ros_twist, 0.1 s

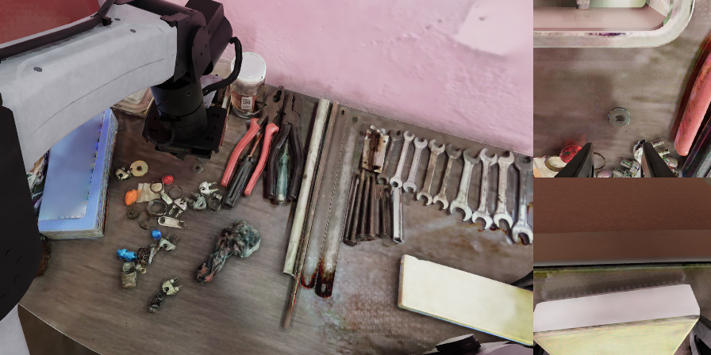R 63 -401 15, 12 34 -93, -92 39 2, 88. L 348 48 48, 0 1 -100, -26 -97 -1, 30. Camera 62 -8 561, 42 -9 -90, -11 -99 5

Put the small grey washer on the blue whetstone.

right_twist: {linear: {x: 0.000, y: 0.000, z: 0.000}, angular: {x: 0.00, y: 0.00, z: 0.00}}
right_gripper: {position: 0.089}
left_twist: {linear: {x: -0.010, y: 0.003, z: -0.061}, angular: {x: 0.00, y: 0.00, z: 0.00}}
left_gripper: {position: 0.029}
